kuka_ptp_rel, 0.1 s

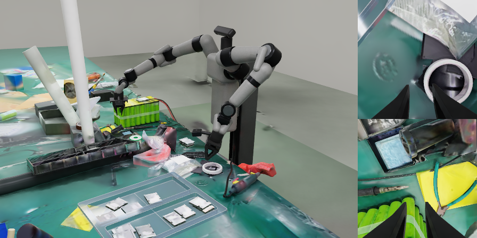R joints -58 47 -61 -78 -7 28 -68, 521 -297 130, 3 -2 -100, 99 -14 3, 22. L joints -38 110 -77 -131 54 19 -6, 228 346 100, 30 -16 -94, -49 -87 0, 27. Camera 839 1715 828, -31 -89 -34, -95 32 0

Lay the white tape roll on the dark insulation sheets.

R: GRIP(23.4)
L: GRIP(28.4)
